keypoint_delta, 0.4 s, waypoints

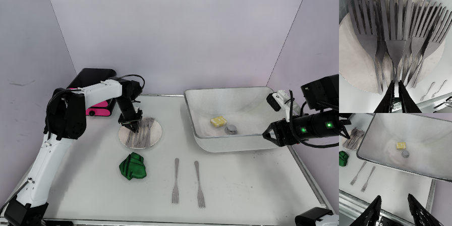R 326 411 380, -22 80 55, 93 2 36, 50. L -146 631 592, 22 97 -9, 98 -22 0, 7. Camera 677, 1 66 75, 100 -2 0

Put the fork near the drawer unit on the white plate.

R501503498501505494510503497 L503502499500499499515497498
